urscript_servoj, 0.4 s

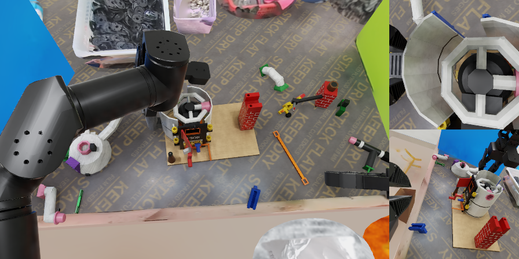R joints -91 -102 72 -112 -142 77 3, 308 -281 289, 23 77 -59, 28 -64 -72, 12. L joints -113 8 -122 -73 33 62 -74, 550 130 157, -1 25 -97, -99 -12 -2, 36. Camera 146 3 873, 42 0 -91, 0 -100 0
servoj([-1.5802, -1.7741, 1.2573, -1.9461, -2.4806, 1.3502, 0.0484]) # right
rq_move(223) # right
servoj([-1.9755, 0.1441, -2.1261, -1.2670, 0.5802, 1.0871, -1.2905]) # left
rq_move(158) # left

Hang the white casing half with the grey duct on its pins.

rq_move(222) # right
servoj([-1.9236, 0.1612, -2.0778, -1.2750, 0.4950, 1.1190, -1.3127]) # left
rq_move(255) # left
